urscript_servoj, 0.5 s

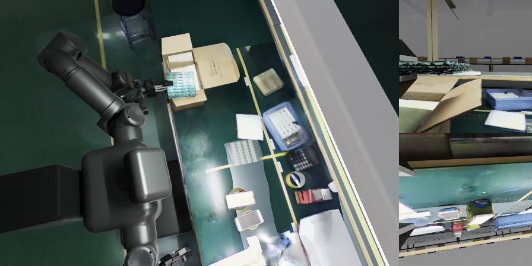R joints 92 -49 -6 -125 51 9 -45, 96 -307 82, 91 24 -34, 37 -9 93, 58. L joints 134 38 61 -142 -21 5 61, 176 460 284, 99 4 -10, -10 -1 -99, 16. Camera 197 -114 1213, 7 31 -95, 98 -22 0
servoj([1.6021, -0.8621, -0.1039, -2.1873, 0.8921, 0.1494, -0.7876]) # right
rq_move(115) # right
servoj([2.3445, 0.6620, 1.0590, -2.4729, -0.3727, 0.0802, 1.0600]) # left
rq_move(217) # left

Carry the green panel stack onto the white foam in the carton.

servoj([2.3314, 0.6997, 1.2006, -2.2821, -0.2393, -0.0592, 0.9072]) # left
rq_move(255) # left
